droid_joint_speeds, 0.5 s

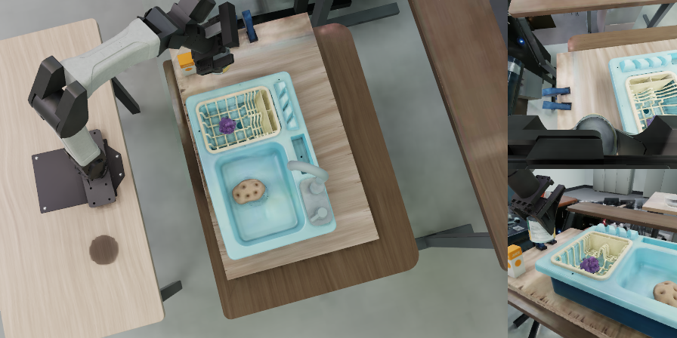R joints 30 102 79 -37 21 32, 377 169 117, 59 -9 -80, -14 -99 0, 65. Camera 343 -289 1224, 5 15 -99, 97 -26 1

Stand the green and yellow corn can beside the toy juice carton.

[0.00, 0.09, -0.21, 0.28, 0.00, 0.00, 0.66]
